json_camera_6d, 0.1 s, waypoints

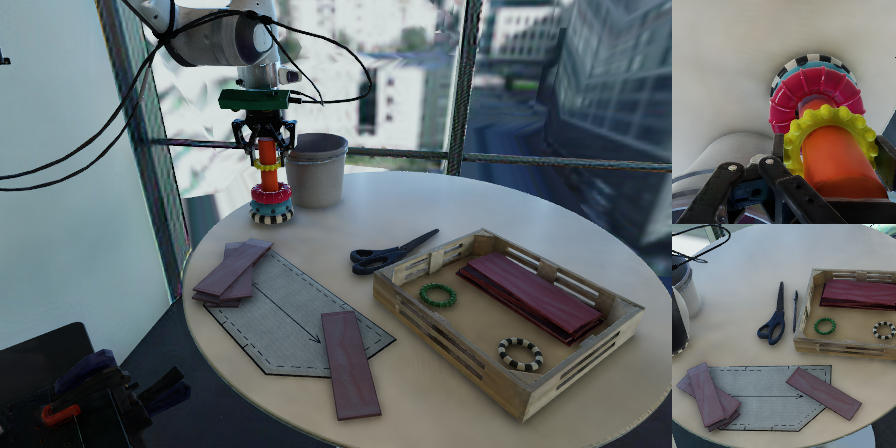R -153 -138 945, 1 88 47, -99 -4 10, 65. Camera 463, -1 -88 -47
{"arm": {"position": [-0.153, -0.138, 0.945], "rotation": [-0.110, 0.473, -0.874, -0.994, -0.041, 0.103], "gripper": 0.065}}

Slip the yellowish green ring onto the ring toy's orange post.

{"arm": {"position": [-0.153, -0.137, 0.946], "rotation": [-0.104, 0.474, -0.874, -0.995, -0.043, 0.094], "gripper": 0.079}}
